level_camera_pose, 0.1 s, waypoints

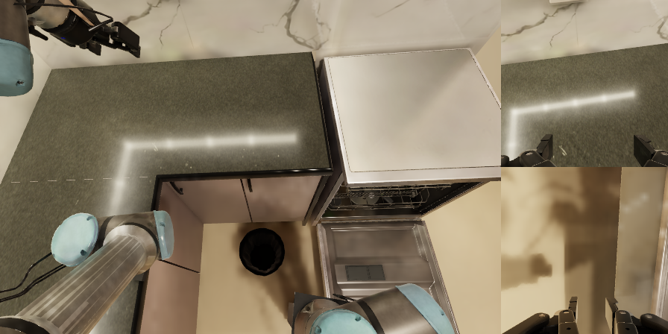R 436 1538 -298, 17 62 77, -1 -78 63, 34. L -316 382 481, 6 89 46, 99 1 -15, 88. Camera 1662, -6 89 44, 100 7 0
R609884176517562577499422563034 L421596370506589546599501485088

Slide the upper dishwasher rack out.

R609873174516562577499422563034
